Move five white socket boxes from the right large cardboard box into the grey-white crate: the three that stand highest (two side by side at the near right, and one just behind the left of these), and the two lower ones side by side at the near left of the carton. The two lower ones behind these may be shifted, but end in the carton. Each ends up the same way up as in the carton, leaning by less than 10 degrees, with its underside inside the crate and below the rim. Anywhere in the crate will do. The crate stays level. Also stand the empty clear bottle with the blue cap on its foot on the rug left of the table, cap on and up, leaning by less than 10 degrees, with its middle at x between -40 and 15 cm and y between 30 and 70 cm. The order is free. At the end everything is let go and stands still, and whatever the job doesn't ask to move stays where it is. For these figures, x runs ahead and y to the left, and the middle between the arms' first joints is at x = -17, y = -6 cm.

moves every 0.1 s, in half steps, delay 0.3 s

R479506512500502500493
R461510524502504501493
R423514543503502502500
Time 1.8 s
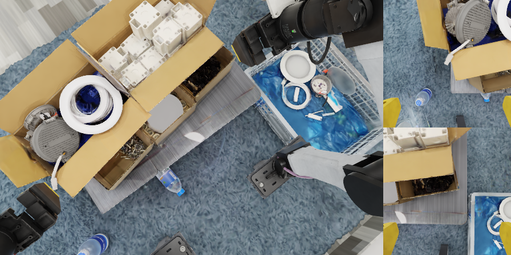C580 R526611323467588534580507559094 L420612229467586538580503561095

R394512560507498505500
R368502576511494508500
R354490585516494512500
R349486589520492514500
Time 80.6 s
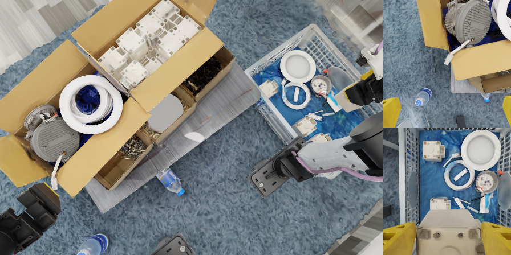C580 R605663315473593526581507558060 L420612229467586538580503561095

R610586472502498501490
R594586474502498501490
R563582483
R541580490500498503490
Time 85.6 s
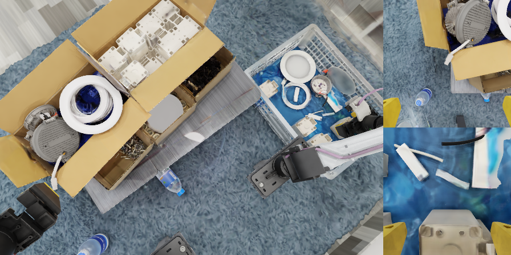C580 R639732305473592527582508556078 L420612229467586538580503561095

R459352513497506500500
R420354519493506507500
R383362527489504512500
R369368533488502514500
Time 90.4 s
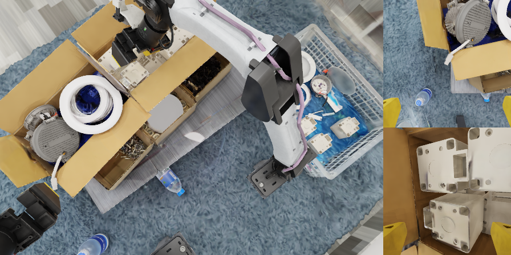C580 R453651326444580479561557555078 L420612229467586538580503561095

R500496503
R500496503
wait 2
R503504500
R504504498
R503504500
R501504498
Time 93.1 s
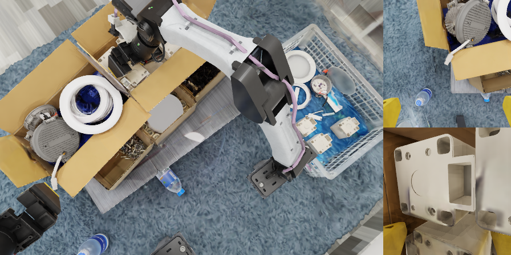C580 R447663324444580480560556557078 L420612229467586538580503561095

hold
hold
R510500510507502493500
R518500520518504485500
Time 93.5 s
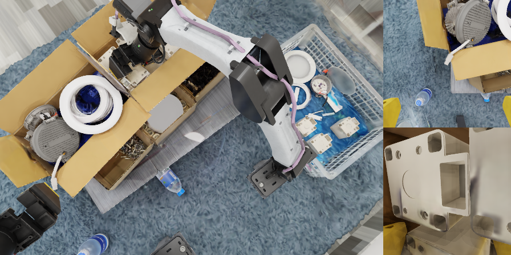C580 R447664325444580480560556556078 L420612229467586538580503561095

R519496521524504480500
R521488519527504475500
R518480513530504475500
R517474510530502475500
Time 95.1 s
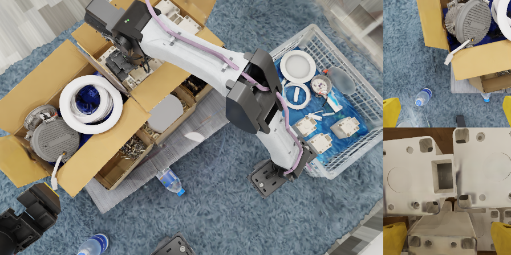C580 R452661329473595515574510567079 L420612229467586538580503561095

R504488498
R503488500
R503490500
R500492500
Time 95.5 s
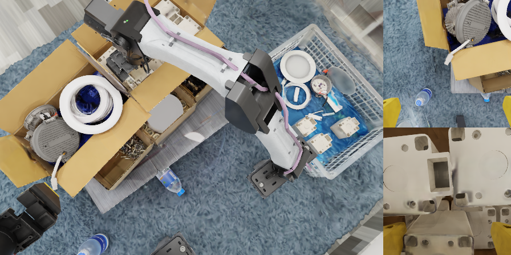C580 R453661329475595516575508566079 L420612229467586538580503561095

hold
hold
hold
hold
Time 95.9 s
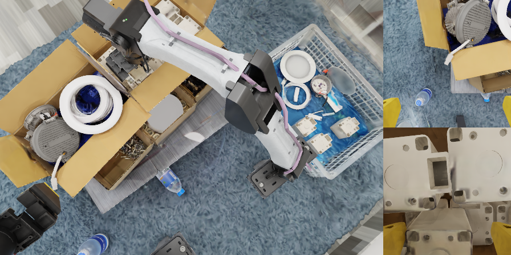C580 R453660329476596517575507566079 L420612229467586538580503561095

R500500500500500500460
R500500500500500500460
R500500500500500500460
R500500500500498500460
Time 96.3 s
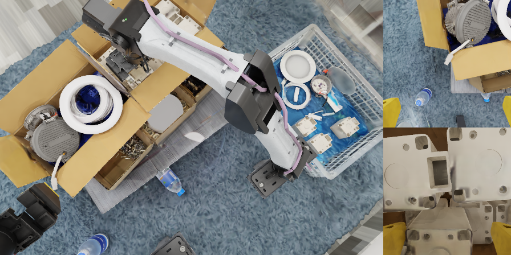C580 R453660329476596517575507566070 L420612229467586538580503561095

R500500500500498500460
R500500500500498500460
hold
hold
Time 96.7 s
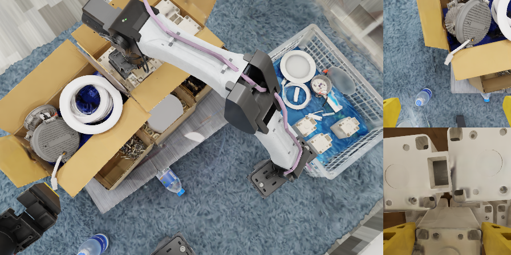C580 R453660329476596517575507566060 L420612229467586538580503561095

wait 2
R498482503502500504490
R495466504504500508490
R498434503510500514490
R500404503513500519490
R506358502519506528490
R510314503524510539490
R555302495520524534490
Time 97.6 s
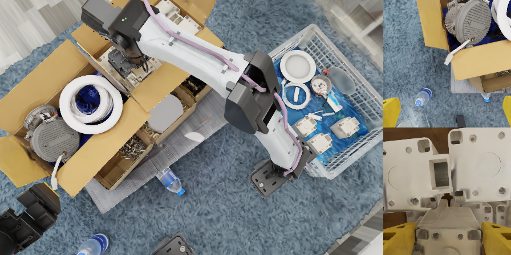C580 R453659329476595518575507566060 L420612229467586538580503561095

R597312488513536524490
R648360482504548512490
R678406484498556503490
R700454487493562500490
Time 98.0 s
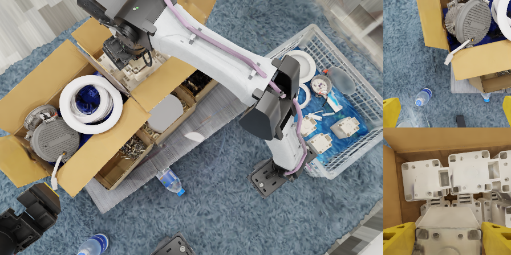C580 R455638329465590526576511564060 L420612229467586538580503561095

R701478490491566499490
R693496490493568500490
R688504491496568502490
R683518490496568502490
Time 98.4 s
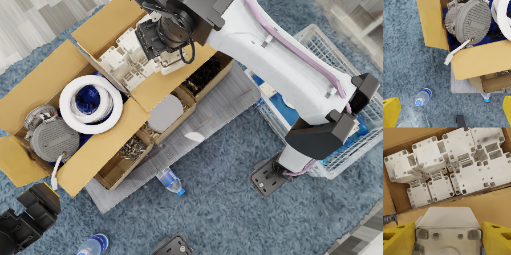C580 R478624327469589533588513547060 L420612229467586538580503561095

R681528490498568503490
R675540491499568502490
R669550492499566502490
R662558497499564502490
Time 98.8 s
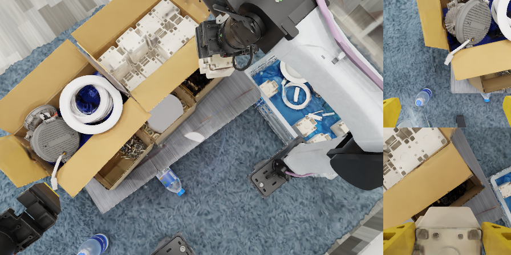C580 R515627327485592535599512510060 L420612229467586538580503561095

R654564501502562501490
R645576502503560502490
R641584502504556501490
R633592506506554502490
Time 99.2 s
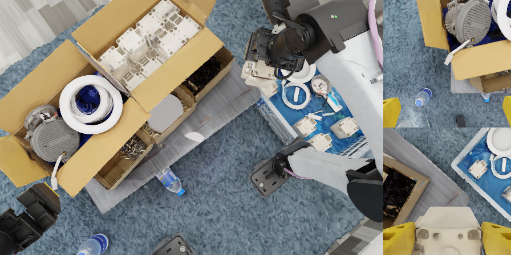C580 R547638324500595533596509473060 L420612229467586538580503561095

R627598511507550500490
R616608516510546500490
R609618518510544500490
R593626521511540498490
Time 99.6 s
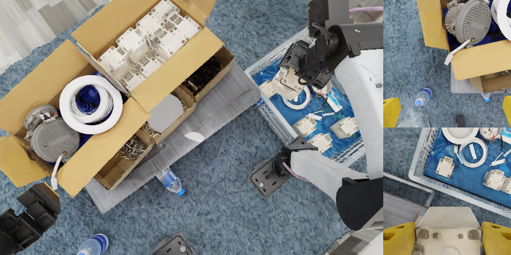C580 R574654321512596525581505441060 L420612229467586538580503561095

R579626527512536496490
R557614530515528496490
R543604533516524494490
R530588531519516494490
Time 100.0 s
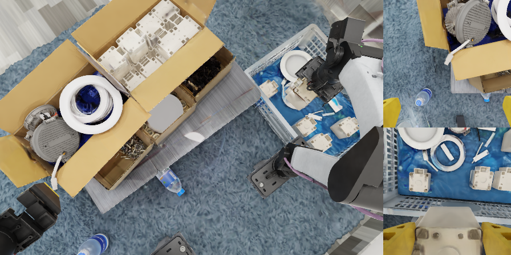C580 R592676318517597516563502422060 L420612229467586538580503561095

R522580528517510493490
R518574523517508493490
R517574522516508494490
R515574518515506493490
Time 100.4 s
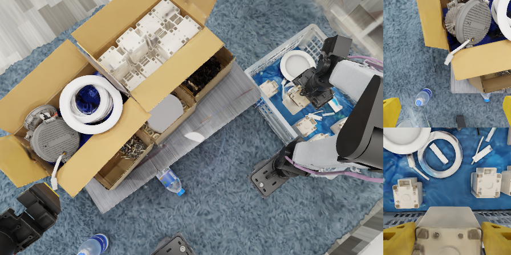C580 R597695318518597514556502417060 L420612229467586538580503561095

R515574518515506493490
R515574518515506493490
R515574518515506493490
R513568516513506495490
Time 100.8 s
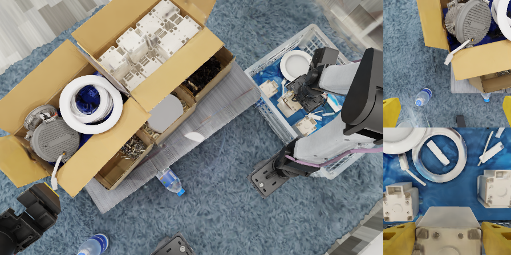C580 R598709319518597515555503417060 L420612229467586538580503561095

R512564514513506495490
R512552514513506495490
R514544512512506494490
R512534514512506494490
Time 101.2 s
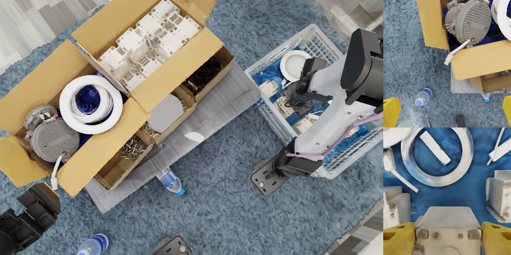C580 R598723319518597516555503417060 L420612229467586538580503561095

R514526515512506494490
R514518515511506495490
R514512512508506496490
R511504508508506496490
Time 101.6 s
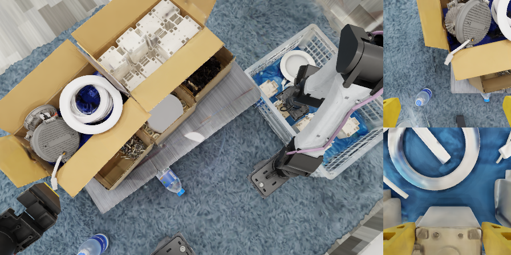C580 R598732318519597517555504417060 L420612229467586538580503561095

R509498504505506496490
R508496499504506498490
R506496495502506497490
R506496495502506497490
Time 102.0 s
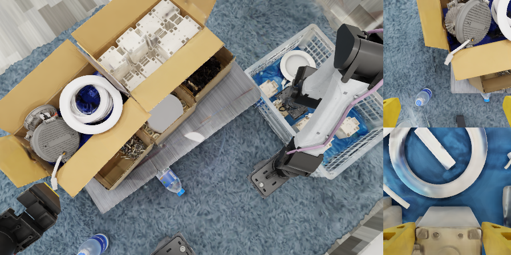C580 R598734320520596520555506417060 L420612229467586538580503561095

R506498495501506498490
R506498492
R505498493
R503498495
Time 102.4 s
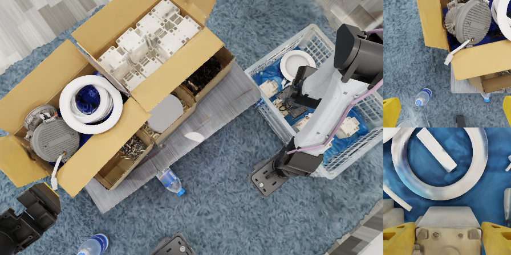C580 R599734321520596521555506416060 L420612229467586538580503561095

hold
hold
hold
R500498500500500500520
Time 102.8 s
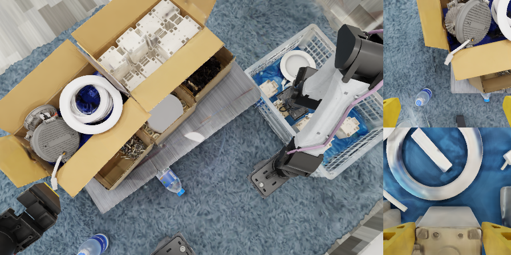C580 R599734320521596520553506415060 L420612229467586538580503561095

R499498502500500500520
R499498502500500500518
hold
hold
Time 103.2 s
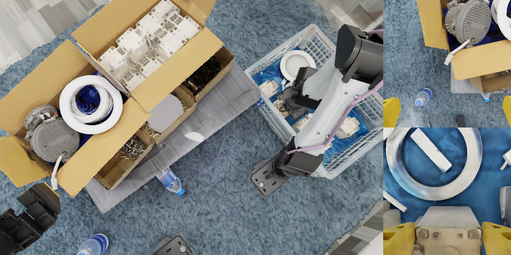C580 R599734320521596520553506415069 L420612229467586538580503561095

hold
hold
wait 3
R502482504503498500500
R503466507
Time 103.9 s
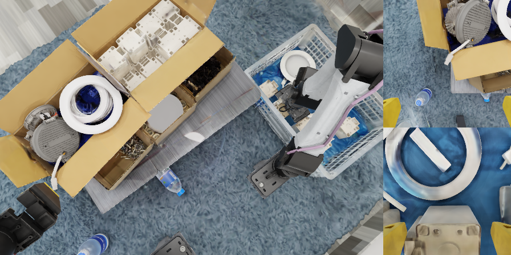C580 R599734320521596520553506415079 L420612229467586538580503561095

R503438507504498498500
R501422506
R501408498
R503402492494496501500
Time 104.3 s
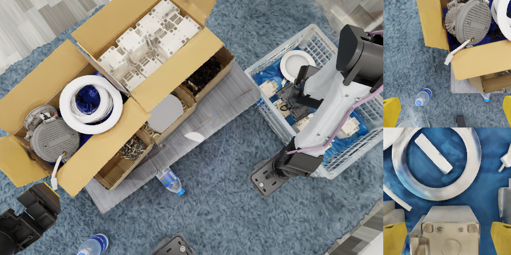C580 R600730321522595522553507415079 L420612229467586538580503561095

R506400485490498503500
R510400483487498505500
R513404485484498506500
R509408487484496506500
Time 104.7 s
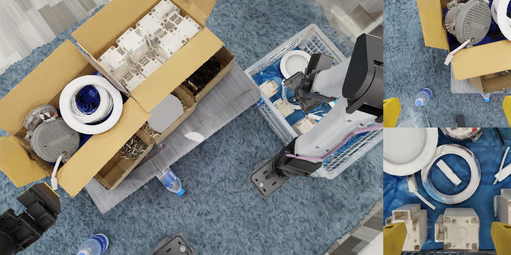C580 R602712325524593528553512416079 L420612229467586538580503561095

R504422483483494507500
R502432480483496507500
R499446480484496508500
R498454482485496507500
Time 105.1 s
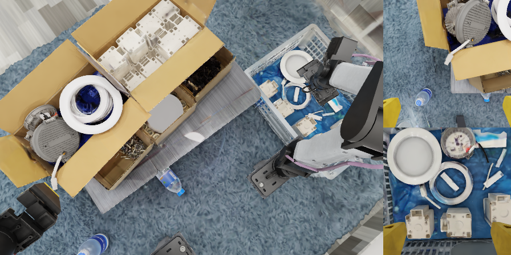C580 R605694327525593528552511415079 L420612229467586538580503561095

R495472487488496506500
R496488492491496506500
R496496495494496505500
hold
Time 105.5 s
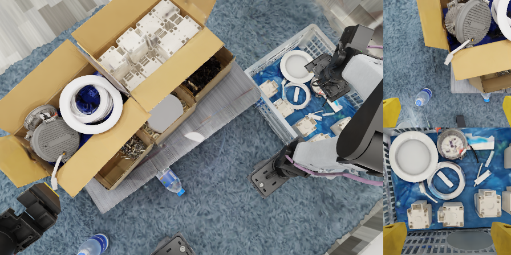C580 R606685325524594523552507415079 L420612229467586538580503561095

R501496506
R502496511
R502496511
R500500507
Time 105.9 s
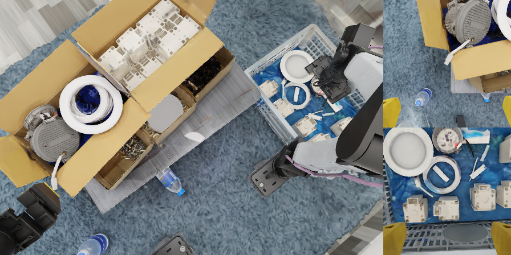C580 R606684323523596519552504415079 L420612229467586538580503561095

R498504503
R497506500
R499504502
R500504500
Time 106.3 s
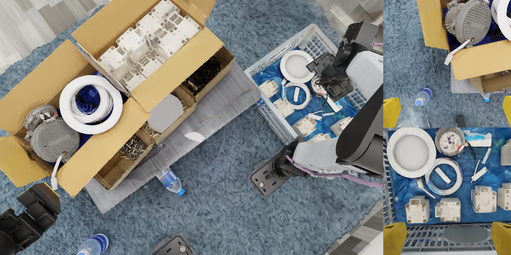C580 R606683324522595520553506415079 L420612229467586538580503561095

hold
hold
hold
L516518502495488497494
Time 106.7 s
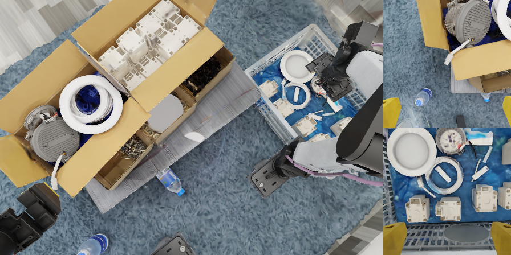C580 R606684324521596520553506415079 L420612229467586538580503561095

L532534503491476491494
L568560511486474488500
L590572515485472487500
L609580516485476490500
L611582517489476492500
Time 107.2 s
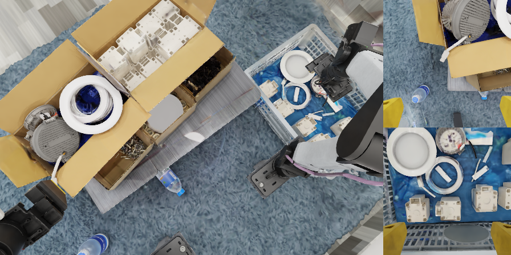C580 R606684324521596520553506415079 L425616230469589535578502562089

L608582517493476495500
L604582519497474500500
L605582521503472502500
L607584522509470501500
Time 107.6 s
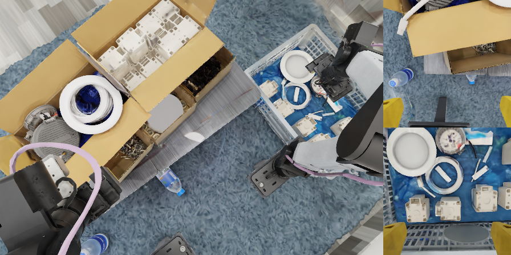C580 R606684324521596520553506415079 L446629234477594525578503563089

L603592521513468499500
L599596523516466499500
L593600531520470502500
L593604539525474506500
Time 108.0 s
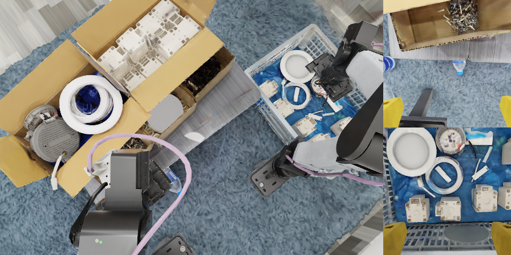C580 R606684324521596520553506415079 L467644237478595521577504564089

L587608540534480507500
L584608540540484509500
L564606528539486510500
L547604521538488512500
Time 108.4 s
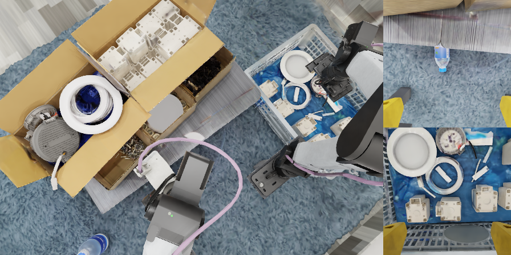C580 R606684324521596520553506415079 L485662239477594525573500568089

L526598508531490512500
L519592501525492513500
L517588497520498514500
L517588493516504516500
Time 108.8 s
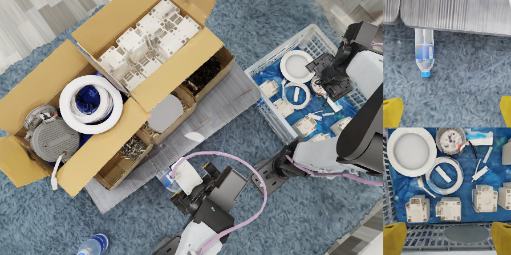C580 R606684324521596520553506415079 L497682239472589535574496568089

L511590488509510519500
L506590485507512522500
L495588487505512523500
L486588485504512525500
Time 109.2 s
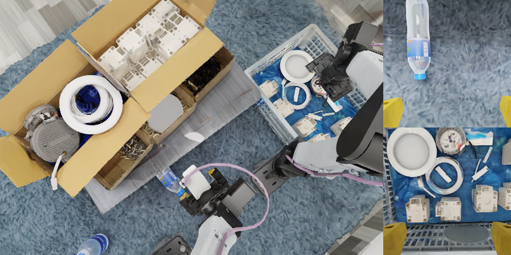C580 R606684324521596520553506415079 L501698236468586540576498565089

L470578491504508525500
L459570496505506523500
L453556504507502522500
L449546506508502520500
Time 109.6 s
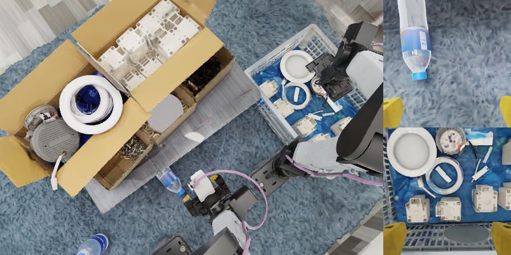C580 R606684324521596520553506415079 L502714233462583541580507559089

L450532504508500520500
L449524506507498517500
L459510503506498516500
L466502500502498514500
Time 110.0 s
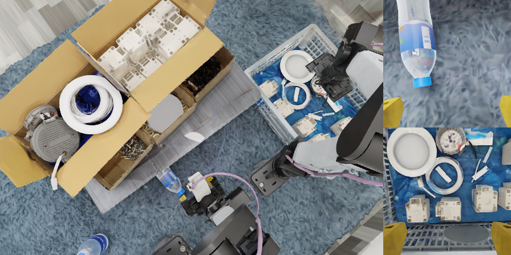C580 R606684324521596520553506415079 L498724232458581542581512558089

L471496496502500514500
L469496495500500514500
L470496494500500514500
L469496492498500516500
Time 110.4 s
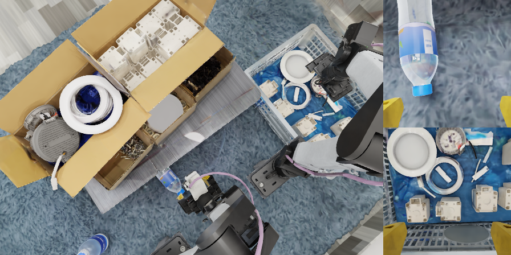C580 R606684324521596520553506415079 L496727233457579543580511559089

L470498491500500514500
L475498490496500512500
L483498493497500508500
L492498497
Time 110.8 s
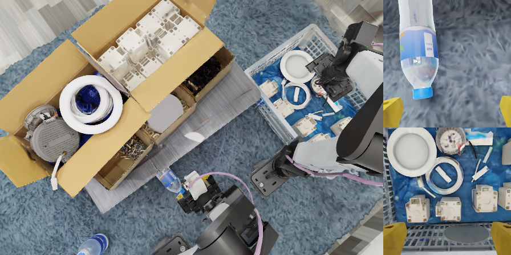C580 R606684324521596520553506415079 L495726234455578544579512560089

hold
hold
hold
hold
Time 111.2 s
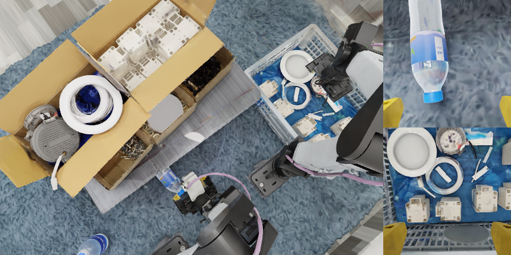C580 R606684324521596520553506415079 L492726233452576543579516560089

L485512507500500503500
L468522514501502508500
L448534522505496511500
L443542528506492512500
L449546535509494509500
L455550539507496507500
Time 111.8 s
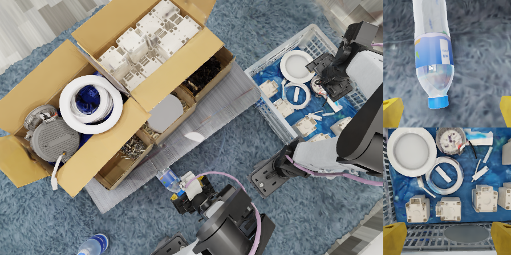C580 R606684324521596520553506415079 L488728233448575542578520560089

L469548547510500500500
L477544550512500494500
L488536548513502492500
L492532543513502492500
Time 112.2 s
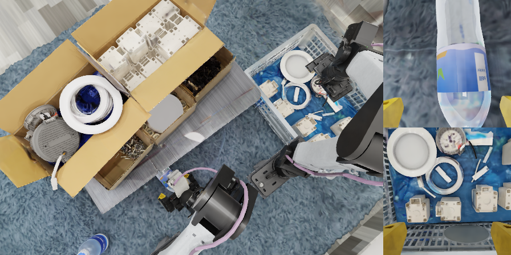C580 R606684324521596520553506415079 L476736234440571536572528564089

L500526542515502493500
L502520538515502493500
L507510532512502494500
L510504527512502494500
